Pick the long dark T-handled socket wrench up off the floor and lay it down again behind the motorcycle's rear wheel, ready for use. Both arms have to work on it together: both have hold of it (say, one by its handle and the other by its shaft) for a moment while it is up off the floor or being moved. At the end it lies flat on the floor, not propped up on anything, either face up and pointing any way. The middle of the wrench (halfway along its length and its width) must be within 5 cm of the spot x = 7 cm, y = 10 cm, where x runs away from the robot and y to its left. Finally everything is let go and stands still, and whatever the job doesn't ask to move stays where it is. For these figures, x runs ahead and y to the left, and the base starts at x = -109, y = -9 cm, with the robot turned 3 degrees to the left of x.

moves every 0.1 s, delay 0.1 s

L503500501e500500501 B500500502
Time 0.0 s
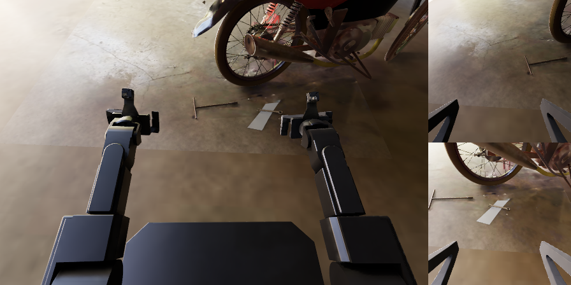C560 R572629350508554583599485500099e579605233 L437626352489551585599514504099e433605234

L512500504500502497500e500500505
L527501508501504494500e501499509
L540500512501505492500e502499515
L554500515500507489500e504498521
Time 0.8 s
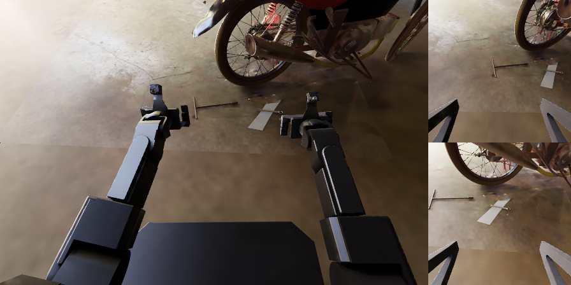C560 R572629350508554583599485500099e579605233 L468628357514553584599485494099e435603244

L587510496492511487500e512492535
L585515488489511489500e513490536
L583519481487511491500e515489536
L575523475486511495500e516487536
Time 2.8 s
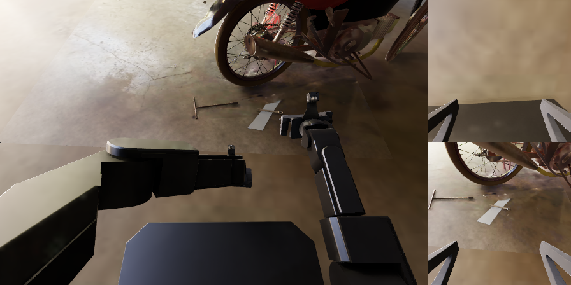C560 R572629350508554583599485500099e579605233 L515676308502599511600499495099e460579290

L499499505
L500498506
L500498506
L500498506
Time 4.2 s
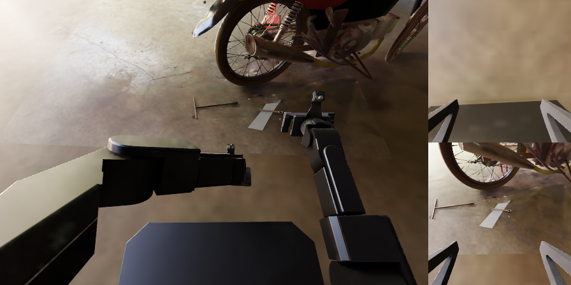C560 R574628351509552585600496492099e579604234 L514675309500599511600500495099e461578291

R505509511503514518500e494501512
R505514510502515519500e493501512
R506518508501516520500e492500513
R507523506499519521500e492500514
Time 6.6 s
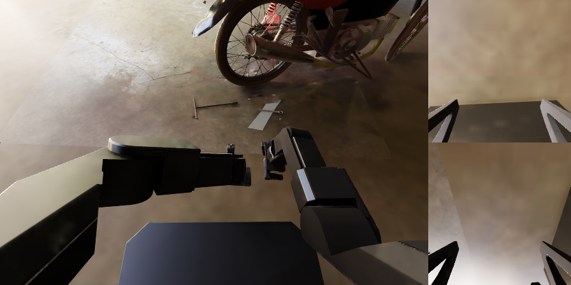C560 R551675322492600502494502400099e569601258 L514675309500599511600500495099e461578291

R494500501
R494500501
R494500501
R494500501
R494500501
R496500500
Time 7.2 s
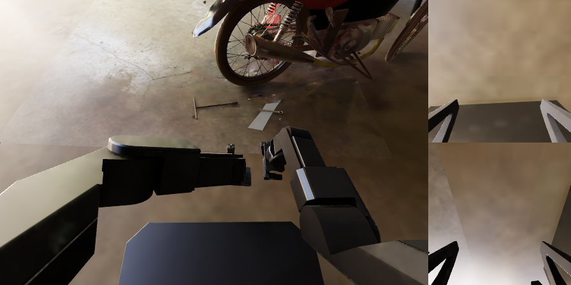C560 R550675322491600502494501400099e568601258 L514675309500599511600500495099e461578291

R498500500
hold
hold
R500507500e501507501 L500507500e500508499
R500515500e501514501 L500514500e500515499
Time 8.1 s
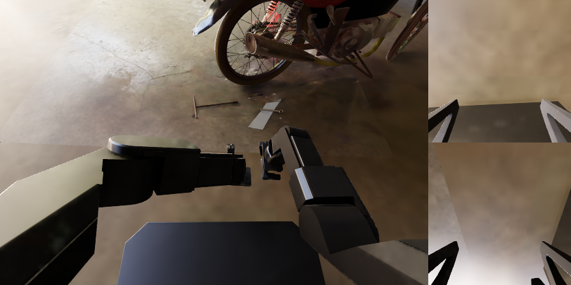C560 R549675322490600501494501400099e568600258 L514675309500599511600500495099e461578291

R503537500e501538500 L500538498e500539500
R503538499e501542500 L500541494e499542500
R501538499e501547498 L501543491e498545502
R501539499e503551497 L500542492e496546504
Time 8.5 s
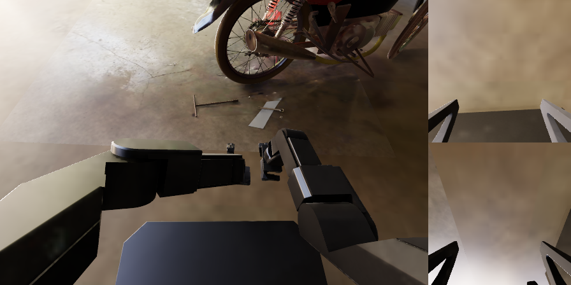C560 R549679322490600502495501400099e567600259 L514678311500599512600500494099e462579290

R502539499e505556496 L499541494e494547507
R504538498e506560494 L499541494e491548510
R503538498e507565492 L499542493e490550513
R502538499e508569491 L500542492e488552515
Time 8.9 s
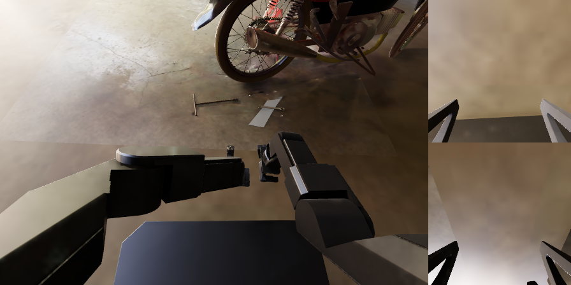C560 R549683322491600502495501400099e566600261 L514682311500599513600500494099e464582287

R502531499e509567490 L500535493e486547518
R502524499e511564488 L499528492e483541521
R503527501e511569487 L500530495e482544522
R504526502e511566486 L502527497e483541522
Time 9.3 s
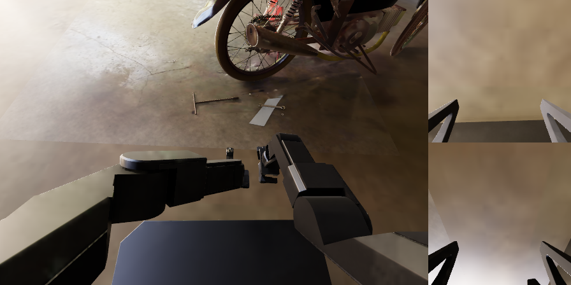C560 R548684322490600500495500400099e565599262 L514684310500599511600500495099e466583285

R505530499e511570486 L498532497e482545522
R503528499e511567486 L498529496e482542522
R503531499e511571487 L497532497e482546522
R503528500e511568487 L499529496e482543522
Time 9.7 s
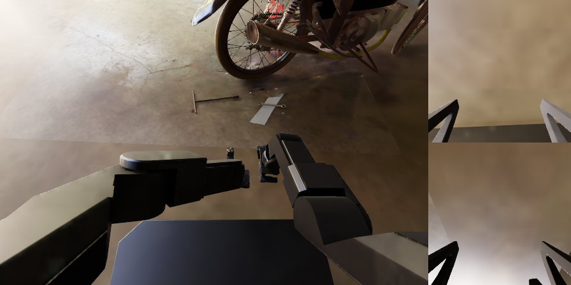C560 R549684322490600501495501400099e565599262 L514684310500599512600500495099e466583285

R503524498e511565486 L499526496e482540522
R502527500e512569486 L499530495e482544522
R503526502e512566486 L502527496e483541522
R504531498e512570486 L499532497e483545522
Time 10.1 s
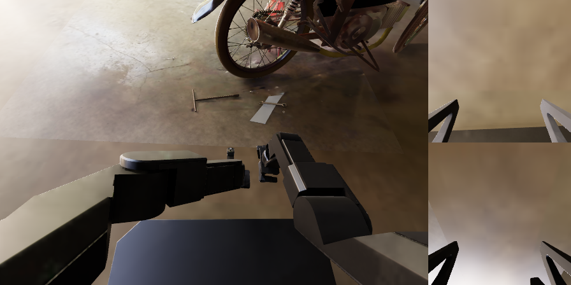C560 R548684323490600501495501400099e565599262 L514684310500599511600500495099e466583285

R504528498e512567486 L498529497e482542522
R504532497e512571486 L497532497e482546522
R504528499e511568486 L499529496e482543522
R504525497e512565486 L498526496e482540522
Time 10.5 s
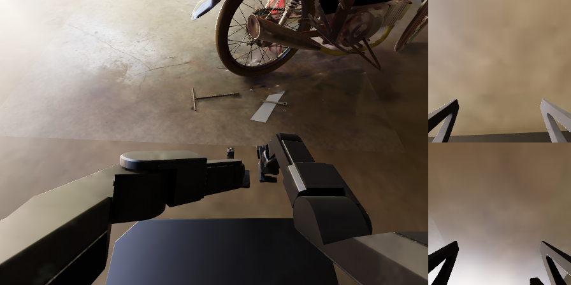C560 R548684322490599501495501400099e565599262 L514684310500599512600500494099e466583285

R503528500e512569486 L499530495e482544522
R504526501e512566486 L502527496e483541522
R505531498e512570486 L499532497e483545522
R505528499e512567486 L498529497e482542522
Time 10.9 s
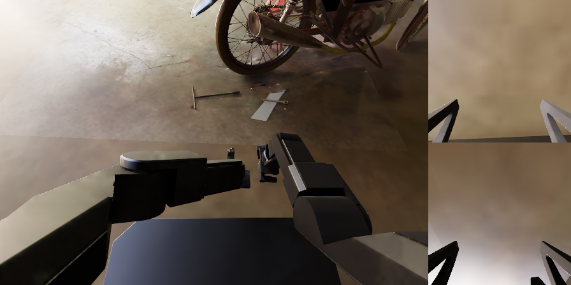C560 R548684323490599501495501400099e565599262 L515684310501599511600500495099e466583285

R505532498e512571486 L496533497e482546522
R504528499e512568486 L499529496e482543522
R504524497e512565486 L498526496e482540523
R502521500e512563486 L499524496e482538523
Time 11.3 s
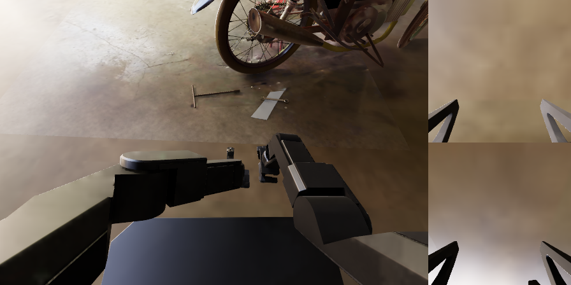C560 R549684322491600501495500400099e565599262 L514684310500599512600501495099e466583285

R505522501e512561486 L502522497e482536522
R506524498e512559486 L499521500e483534522
R506525496e511557486 L496522501e483534521
R506525495e511555486 L495523500e483533518
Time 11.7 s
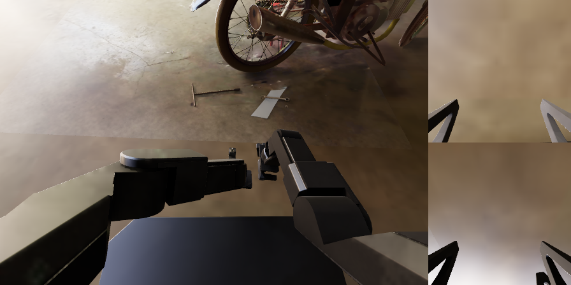C560 R547681324490599502495501400099e565599262 L516682309501599511600500495099e466582286

R506526494e510553487 L496523500e485533517
R507526494e510551487 L497522499e486532516
R507526494e510548488 L497522500e487530515
R509526494e510546489 L496522500e488530513
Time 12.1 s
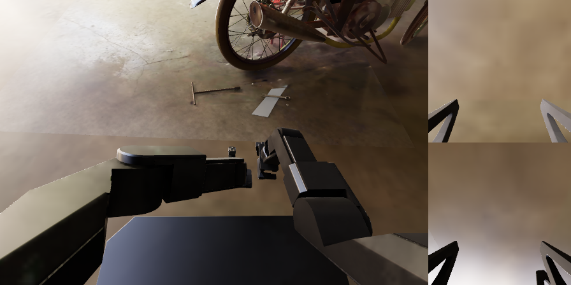C560 R546679324489599502495501400099e565599261 L516680309501599511600500495099e464581288

R510526494e510544489 L496522500e489529512
R512526494e510541490 L497523499e490528511
R512526494e509539491 L497523500e491528509
R511526494e508537491 L496522500e491527508
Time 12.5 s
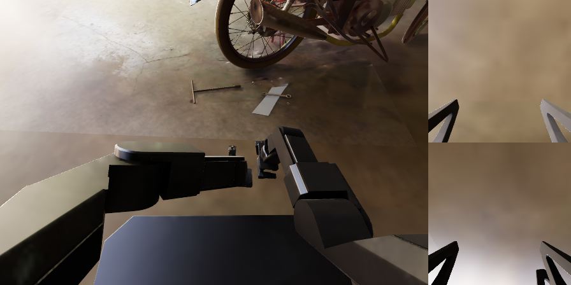C560 R546677324489599502495501400099e566600261 L516678309501599511600500495099e464580289

R511526494e508535492 L495522500e491526507
R511526494e508532493 L496522500e493525506
R512526494e507530493 L497523500e494525504
R512526494e506528494 L497522499e495524502
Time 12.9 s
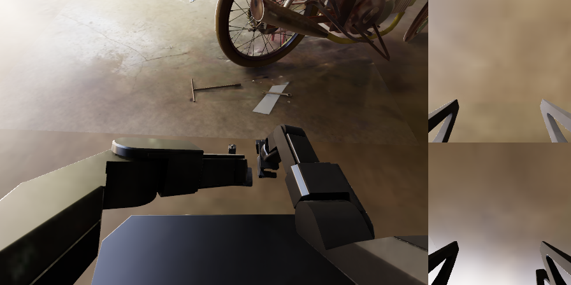C560 R546675324489599502495501400099e566600260 L515676309501599511600500495099e463579290

R511526494e506526495 L496522499e495523502
R511524494e506523495 L495521499e496521501
R512522493e505520495 L495519500e496518500
R512519493e505517495 L496516500e496516500
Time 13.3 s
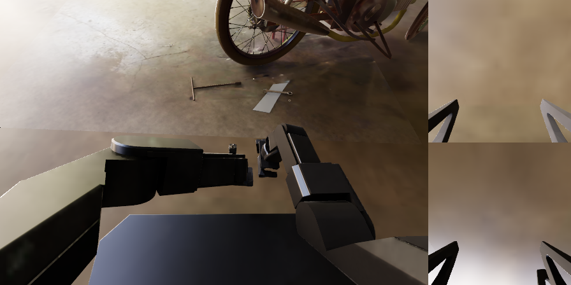C560 R545674324488599502495501400099e566600260 L516675309501599511600500495099e462578291

R512516493e505514495 L495513500e496513500
R512513493e505511495 L496510500e496509500
R512510493 L496507500
R512508493 L496504499
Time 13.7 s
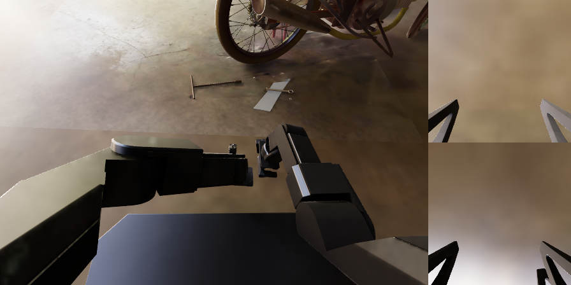C560 R545674324488599502495501400099e566600260 L516675309501599511600500495099e462578291

R513507493 L495503499
R513506493 L495503499
R513506493 L495503499
R513506493 L497502499
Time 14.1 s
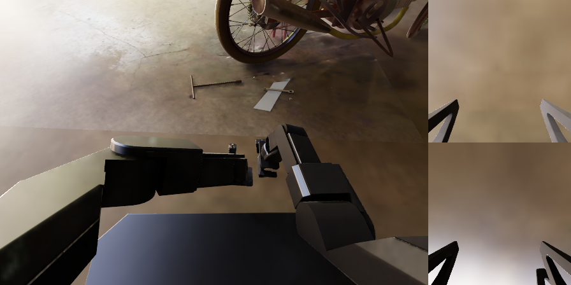C560 R546674324488599502495501400099e567600260 L515675309501599511600500495099e462578291

R510505494 L499502499
R505503496 L500501498
R502501499 L501501498
L500502498
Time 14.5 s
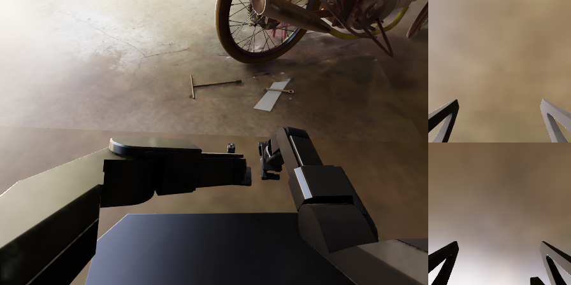C560 R548675322490600501495500400099e568600259 L514675309500599511600500495099e462578291

L500502498
L500502498
L500501498
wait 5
B505500501
B510500502
B515501503
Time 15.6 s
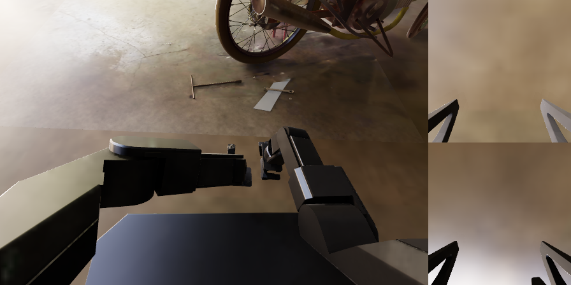C560 R549675322490600501495500400099e568600259 L515676309501599511600500494099e461578291

B519501504
B520501504
B521501504
B521502504
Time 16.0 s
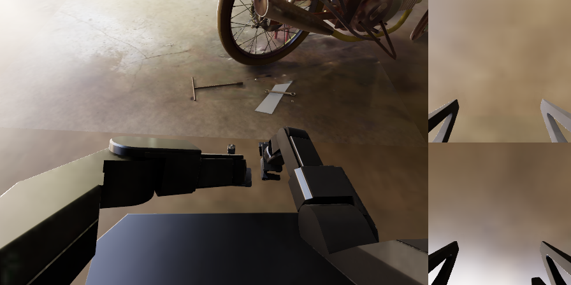C560 R549676322490600501495500400099e568600258 L514676309501599511600500495099e461578291

B521502504
B521502504
B521502504
B521502503
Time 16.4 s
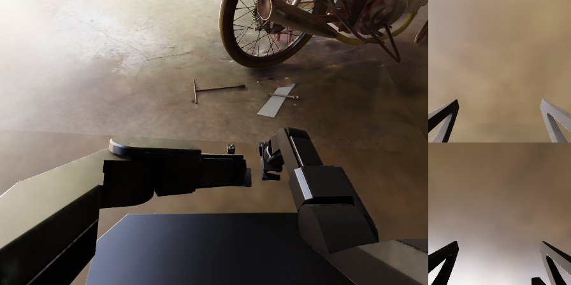C560 R549676322490600501495500400099e568600258 L514676309501599511600500495099e461578291

B521502503
B521502504
B520502504
B520502504
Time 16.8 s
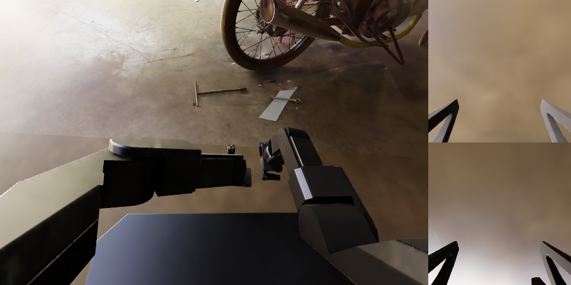C560 R549676322490600501495500400099e568600258 L514676309501599511600500495099e461578291

B520502504
B521501504
B521501503
B521501503
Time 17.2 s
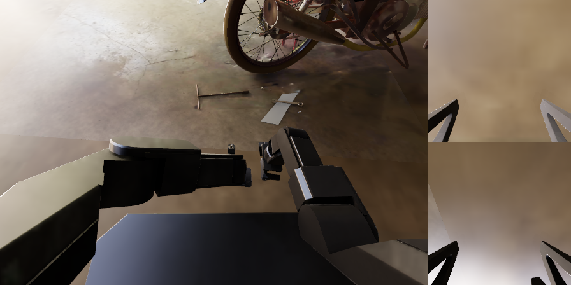C560 R549676322490600501495500400099e568600258 L514676309501599511600500495099e461578291

B521502504
B521502504
B521502504
B521502504
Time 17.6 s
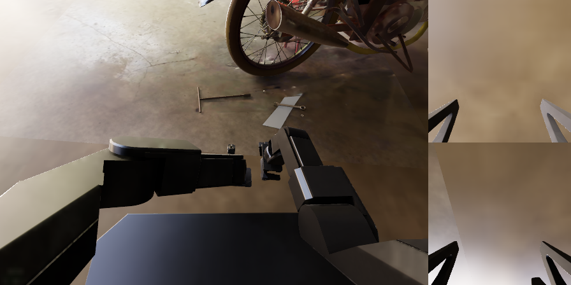C560 R549676322490600501495500400099e568600258 L514676309501599511600500495099e461578291

B521502504
B521502504
B521502503
B521502504
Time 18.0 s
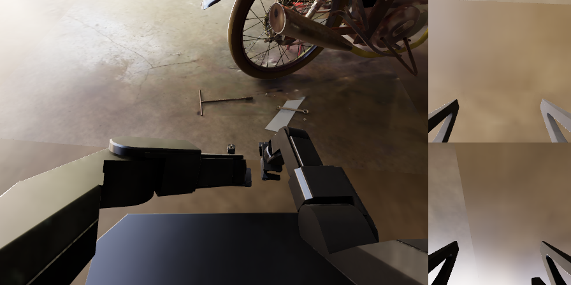C560 R549676322490600501495500400099e568600258 L514676309501599511600500495099e461578291

B521502504
B521502504
B520502504
B520502503
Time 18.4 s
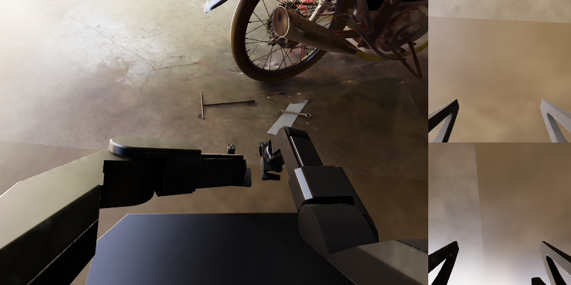C560 R549676322490600501495500400099e568600258 L514676309501599511600500495099e461578291

B520501503
B521501504
B521501504
B521502504
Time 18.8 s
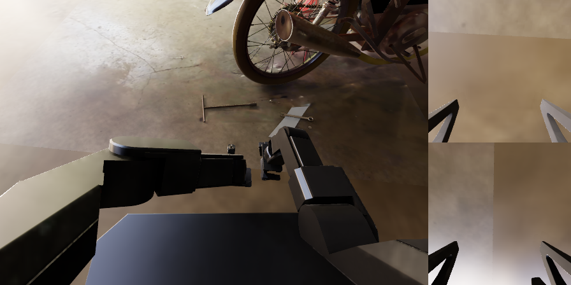C560 R549676322490600501495500400099e568600258 L514676309501599511600500495099e461578291

B521502504
B521502504
B521502504
B521502503
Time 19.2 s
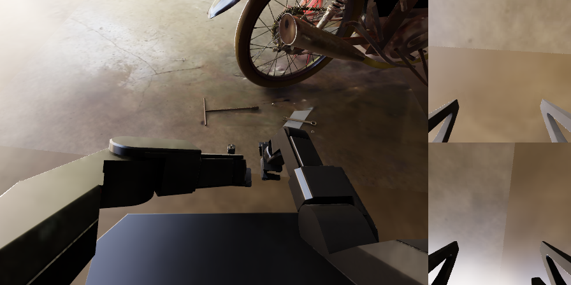C560 R549676322490600501495500400099e568600258 L514676309501599511600500495099e461578291

B521502503
B521502504
B521502504
B521502504
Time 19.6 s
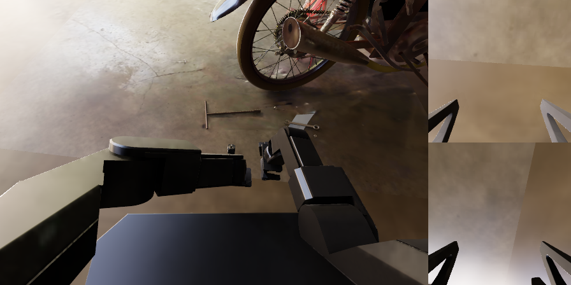C560 R549676322490600501495500400099e568600258 L514676309501599511600500495099e461578291

B521502504
B521501504
B521501504
B520501503
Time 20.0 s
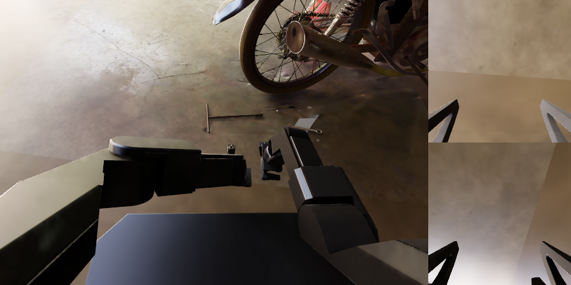C560 R549676322490600501495500400099e568600258 L514676309501599511600500495099e461578291

B520502503
B520502504
B521502504
B521502504
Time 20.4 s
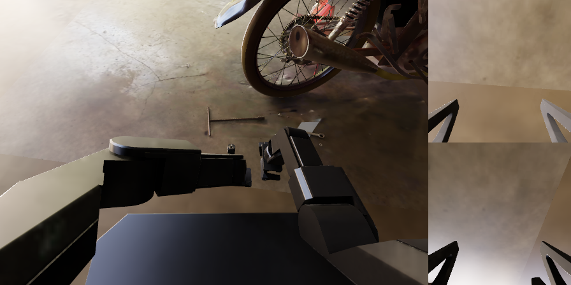C560 R549676322490600501495500400099e568600258 L514676309501599511600500495099e461578291

B521502504
B521502504
B521502504
B521501503
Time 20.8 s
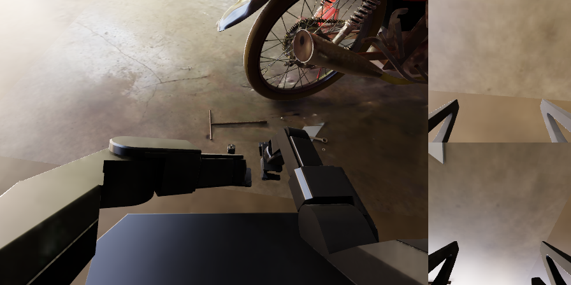C560 R549676322490600501495500400099e568600258 L514676309501599511600500495099e461578291

B521501503
B521501504
B521502504
B521502504
